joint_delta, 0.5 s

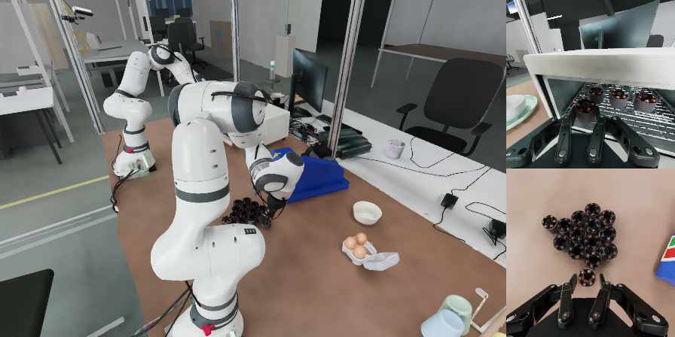R joints 68 14 -33 -144 55 150 -124, 359 -247 44, -11 28 -95, 93 37 1, 53. L joints 41 40 -41 -129 156 117 -148, 679 598 91, 87 39 -31, 41 -91 0, 44. Camera -126 -927 853, 43 71 -55, 86 -52 0

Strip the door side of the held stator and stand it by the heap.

R519383458490290459671499 L508410431352445427461460
